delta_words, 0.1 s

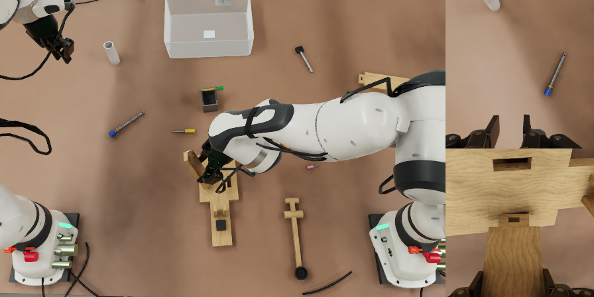R -82 1048 412, -58 80 -16, 10 -13 -99, 66. L -458 822 667, 1 100 0, 91 -1 -42, 30. Camera 1154, -1 91 42, 100 1 0

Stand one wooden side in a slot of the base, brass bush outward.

R right 2 down 3 away 3 tipright 1 close 40 L right 0 close 1
